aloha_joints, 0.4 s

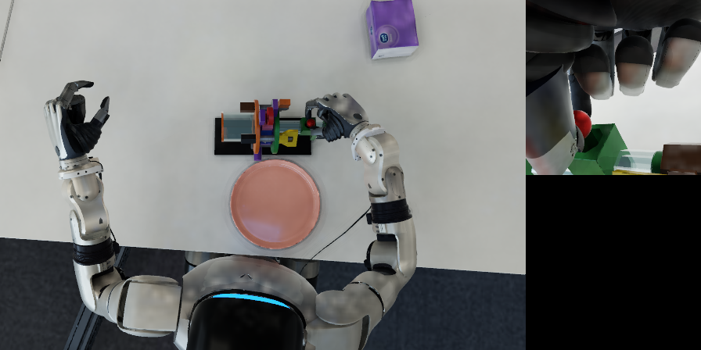R joints -29 -39 22 9 -19 -3 38, 340 -75 122, -22 53 -82, -91 -41 -2, 16, tips -10 -83 122, -12 -111 122, -1 -82 78, 13 -84 74, 29 -88 66. L joints 11 38 27 -25 -2 16 2, 305 279 266, 80 -60 3, 49 67 56, 25, tips 21 71 133, 19 109 132, 20 80 83, 32 82 74, 44 86 63. Camera 132 -11 899, 12 2 -99, 13 -99 0
[0.197, 0.665, 0.467, -0.442, -0.031, 0.271, 0.040, 0.29, 0.021, 0.071, 0.133, 0.019, 0.109, 0.132, 0.020, 0.080, 0.083, 0.032, 0.082, 0.074, 0.044, 0.086, 0.063, -0.513, -0.685, 0.380, 0.161, -0.326, -0.045, 0.669, 0.18, -0.010, -0.083, 0.122, -0.012, -0.111, 0.122, -0.001, -0.082, 0.078, 0.013, -0.084, 0.074, 0.029, -0.088, 0.066]

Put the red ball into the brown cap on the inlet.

[0.197, 0.665, 0.467, -0.442, -0.031, 0.271, 0.040, 0.30, 0.021, 0.072, 0.133, 0.019, 0.108, 0.131, 0.020, 0.080, 0.082, 0.032, 0.082, 0.074, 0.044, 0.086, 0.063, -0.510, -0.674, 0.387, 0.197, -0.335, -0.072, 0.650, 0.00, -0.010, -0.083, 0.122, -0.012, -0.111, 0.122, -0.001, -0.082, 0.078, 0.013, -0.084, 0.073, 0.029, -0.088, 0.066]
